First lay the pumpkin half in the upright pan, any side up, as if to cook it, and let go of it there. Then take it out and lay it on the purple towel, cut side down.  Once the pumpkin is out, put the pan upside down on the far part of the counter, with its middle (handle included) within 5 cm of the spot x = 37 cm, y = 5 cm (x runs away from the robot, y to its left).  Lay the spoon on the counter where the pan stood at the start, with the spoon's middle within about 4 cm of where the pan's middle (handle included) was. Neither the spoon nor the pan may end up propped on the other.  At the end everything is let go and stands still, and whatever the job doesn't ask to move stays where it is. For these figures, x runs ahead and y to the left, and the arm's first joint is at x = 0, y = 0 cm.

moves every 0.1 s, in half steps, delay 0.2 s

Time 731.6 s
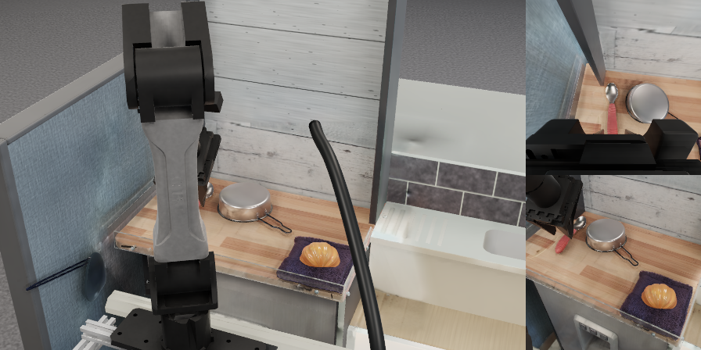C529 R468653501515583554596500473040

R500496504
R500498504
R500498504
R500498504
R500498504
R500498504
R500498502
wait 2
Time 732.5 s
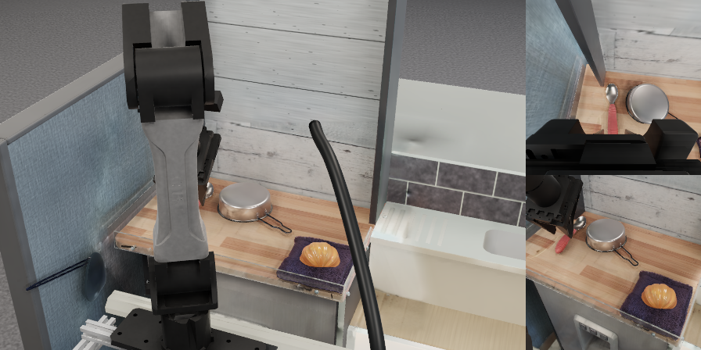C529 R468653502515583554596500472040

hold
R500508504
R499514508
R499528516
R499542522
R502546524
R502540524
R501528520
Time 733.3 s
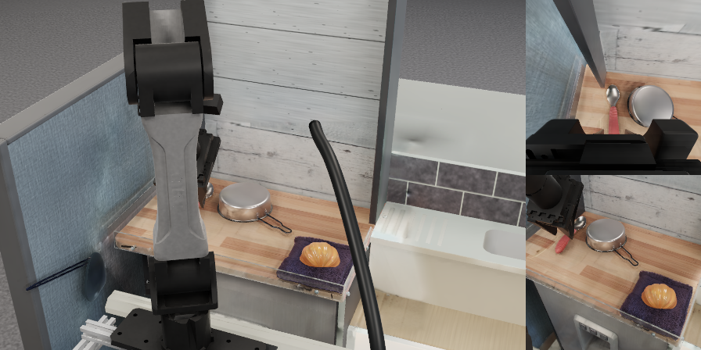C529 R468655503515583554596500472040

R503522514
R505516510
R504514506
R504514502498498500495
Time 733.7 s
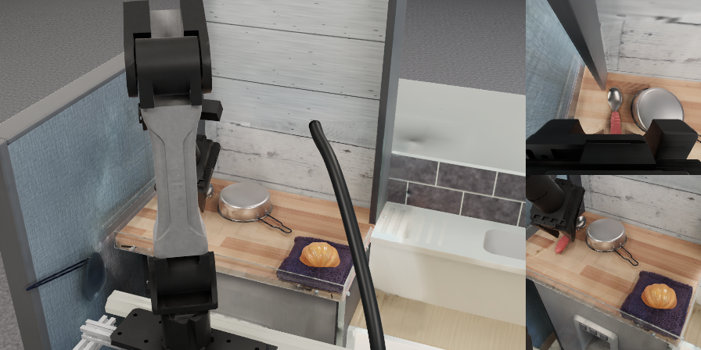C529 R468659506515583554596500472040

R504514500498498498495
R504516498498498498495
R504516498496498498495
R504514496496498498495
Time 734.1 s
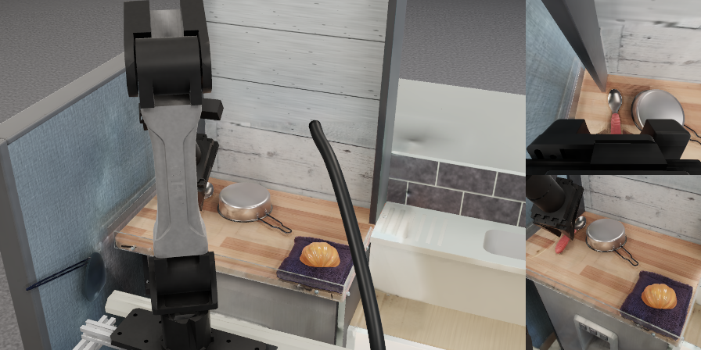C529 R468659507515582555596501472033

R504510494496498498495
R502504496498498500495
R500504496500498500495
R500504496500498500495
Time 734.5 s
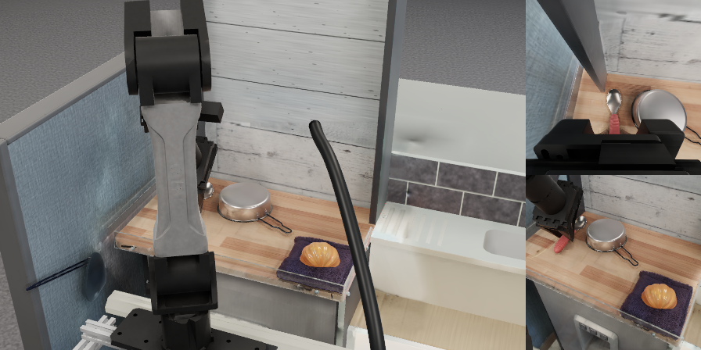C529 R468660507516583554596500472023

R498504496500500502495
R498504494498500502495
R498504492498500502495
R498504492498500502495
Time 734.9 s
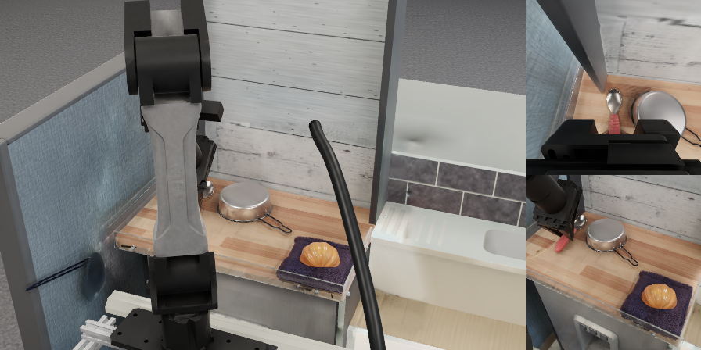C529 R468660508516582555596500473019

R499504492498500500507
R500504494
R500502494
R500502494
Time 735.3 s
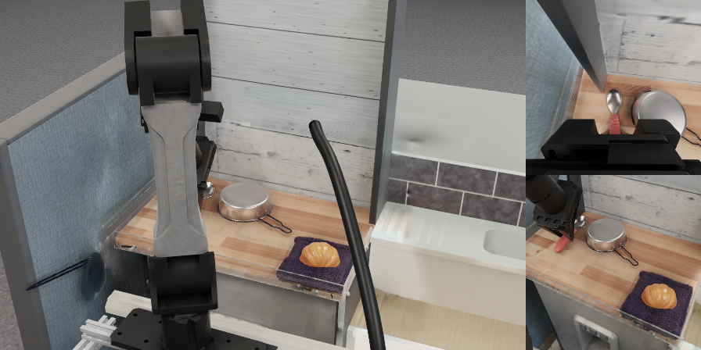C529 R468660507516582555596500473019

R500502494
R500504494
R500502494
R500502494
R500502494
R500504494
R500502494
R500502494
R500502494
R500494494
R500482496
R503454492500496500500
R505424488502490500500
R511408481506474500500
